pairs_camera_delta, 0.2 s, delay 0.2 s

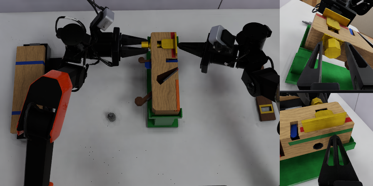R 111 -127 849, -94 -22 24, 29 -91 29, 0. L 11 -125 841, 100 0 0, 0 72 -69, 33. Camera 913, 0 -30 -95

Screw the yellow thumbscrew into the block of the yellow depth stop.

R: position x=+0 y=+0 z=+0 | L: position x=-1 y=+0 z=+3 rotation rx=-48.8 ry=+0.1 rz=+0.1 grip=+1
